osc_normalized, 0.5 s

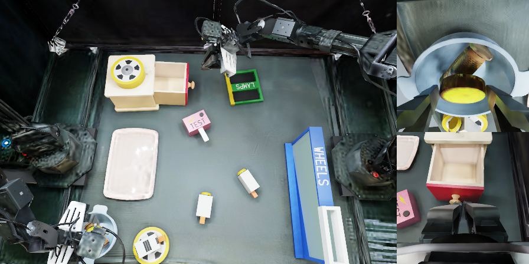R 271 36 128, -5 71 -70, 100 8 1, 0. L -230 313 61, -6 -26 -96, 99 -16 -1, 53. Camera -201 28 784, 36 2 -93, 4 -100 -1

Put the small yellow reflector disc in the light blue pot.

[-0.001, 0.003, -0.014, 0.000, 0.000, 0.000, 1.00, 0.000, 0.003, -0.003, 0.000, -0.005, 0.004, 0.45]
